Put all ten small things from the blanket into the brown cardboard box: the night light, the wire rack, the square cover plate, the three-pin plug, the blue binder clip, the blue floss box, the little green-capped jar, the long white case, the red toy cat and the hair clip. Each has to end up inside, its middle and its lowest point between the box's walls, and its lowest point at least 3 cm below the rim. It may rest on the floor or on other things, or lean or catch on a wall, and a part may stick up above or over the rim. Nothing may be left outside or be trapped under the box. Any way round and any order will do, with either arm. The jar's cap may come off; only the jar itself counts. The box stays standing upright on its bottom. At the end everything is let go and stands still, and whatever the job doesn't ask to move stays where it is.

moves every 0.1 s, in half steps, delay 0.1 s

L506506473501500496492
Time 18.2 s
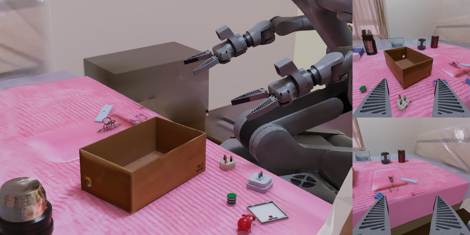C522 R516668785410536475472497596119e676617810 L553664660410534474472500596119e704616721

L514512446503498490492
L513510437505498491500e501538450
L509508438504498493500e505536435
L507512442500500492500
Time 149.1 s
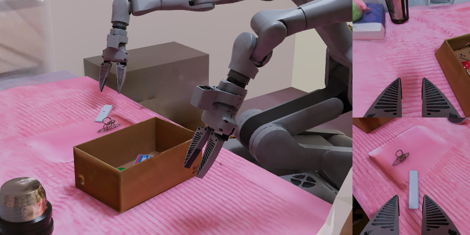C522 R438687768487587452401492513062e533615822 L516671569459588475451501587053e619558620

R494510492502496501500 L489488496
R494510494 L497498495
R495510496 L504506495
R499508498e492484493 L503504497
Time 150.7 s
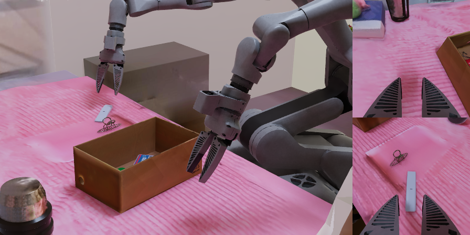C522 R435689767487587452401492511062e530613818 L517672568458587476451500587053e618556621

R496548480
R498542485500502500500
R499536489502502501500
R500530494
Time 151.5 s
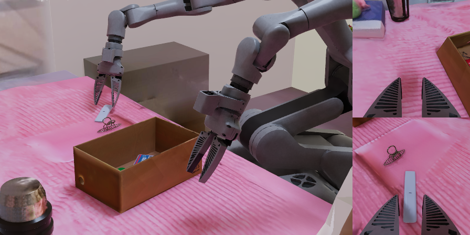C522 R433699762486587452401492514062e530616809 L517672568458587476451500587053e618556621

R498514499e499496498
R489498496
R494504494
R499508496
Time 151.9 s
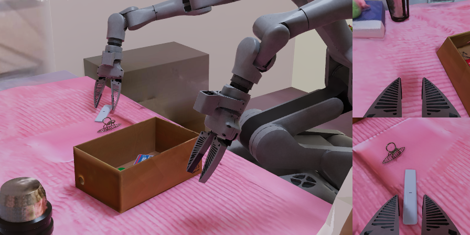C522 R433702761486587453401492514062e529616807 L517672568458587476451500587053e618556621

R501506498
hold
hold
hold
R500502500500502500460
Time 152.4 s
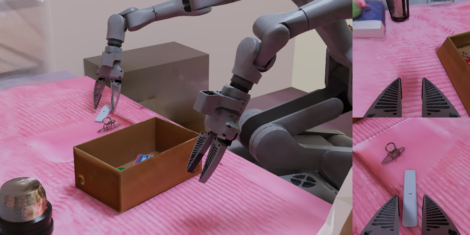C522 R433703761486587453401492514062e529616806 L517672568458587476451500587053e618556621

R500502500500502500460
R503502505501502498460
R500500506501502498473
R501502509502502499477
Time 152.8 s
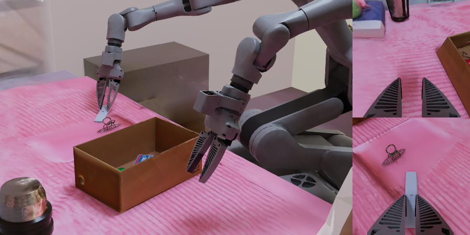C522 R433702760486587452401492514012e529616806 L517672568458587476451500587053e618556621

R500500500500500500505
R500500500500500500505
R500498500500500500505
R500498500500500500505
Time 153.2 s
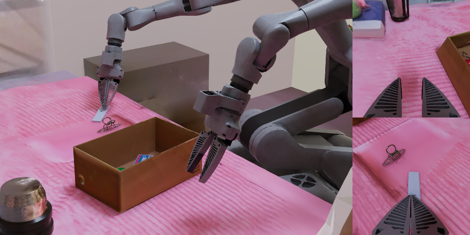C522 R433702760486587452401492514000e529616807 L517672568458587476451500587053e618556621

R499500502500502500505
R499500502500502500505
R501500502500502500505
R499500502500500500505
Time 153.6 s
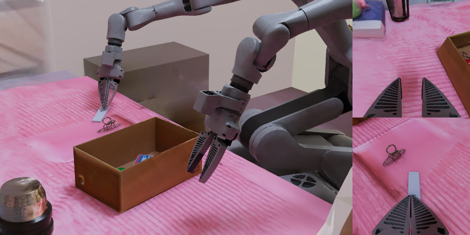C522 R433702760486587452401492514000e529616807 L517672568458587476451500587053e618556621

R499500502500500500505e498498493
R500498500500500500505
R500498500500500500505
R500498500500502500505
